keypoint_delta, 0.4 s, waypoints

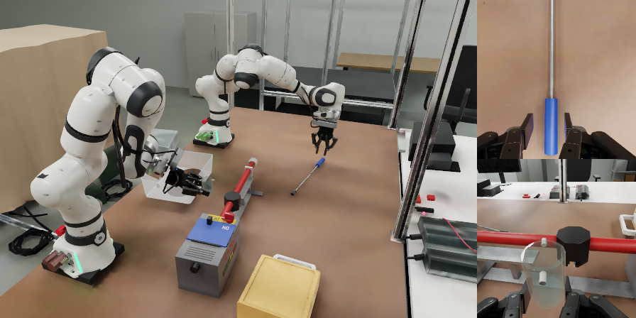R -127 758 1154, 91 41 -9, -11 2 -99, 44. L 437 812 1601, -17 95 -26, -84 0 54, 42. Camera 890, 0 47 88, 100 0 0

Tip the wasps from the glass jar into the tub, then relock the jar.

R518546487492506444496504523 L500500500504500498496500502
